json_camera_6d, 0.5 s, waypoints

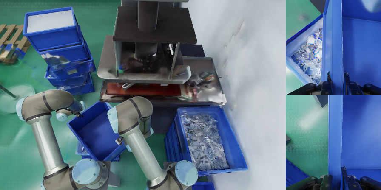R -136 399 1341, 3 49 87, -70 -61 37, 14. L -592 198 1454, 32 47 82, 69 48 -54, 20. Camera 935, 3 -54 -84
{"right": {"position": [-0.136, 0.399, 1.341], "rotation": [-0.709, 0.623, -0.330, -0.705, -0.606, 0.369], "gripper": 0.014}, "left": {"position": [-0.592, 0.198, 1.454], "rotation": [0.651, -0.740, 0.169, 0.689, 0.483, -0.541], "gripper": 0.020}}

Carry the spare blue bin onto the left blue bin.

{"right": {"position": [-0.316, 0.472, 1.337], "rotation": [-0.984, 0.170, -0.057, -0.175, -0.833, 0.525], "gripper": 0.000}, "left": {"position": [-0.559, 0.088, 1.568], "rotation": [0.943, -0.320, -0.093, 0.170, 0.702, -0.692], "gripper": 0.000}}
